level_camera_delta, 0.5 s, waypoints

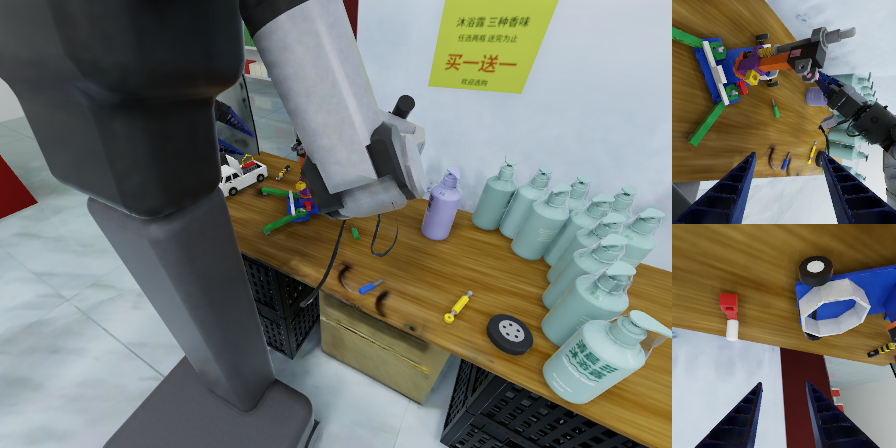R 93 444 757, -7 78 62, -100 -5 -5, 41. L -222 312 683, 79 58 20, 60 -80 -7, 59. Camera 585, 1 64 77, 100 -1 0

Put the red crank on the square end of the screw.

R560579503487522493502 L500500500500500500501
